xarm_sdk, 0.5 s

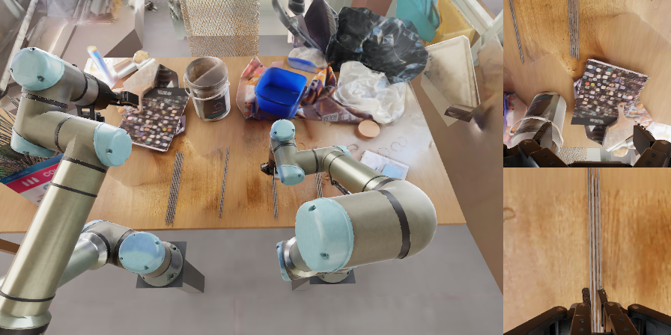R 327 -127 47, 0 0 -100, 0 100 0, 11. L 378 355 423, 50 -3 -87, 1 100 -3, 88. Camera -174 -16 1038, 48 -1 -88, -2 -100 0
right.set_servo_cartesian([326.5, -127.2, 47.0, -179.8, 0.0, -179.9])
right.set_gripper_position(104)
left.set_servo_cartesian([378.0, 355.4, 423.3, -178.0, 29.8, -179.7])
left.set_gripper_position(850)

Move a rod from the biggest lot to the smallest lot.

right.set_servo_cartesian([375.1, 60.8, 52.0, -187.8, 2.8, -181.1])
right.set_gripper_position(102)
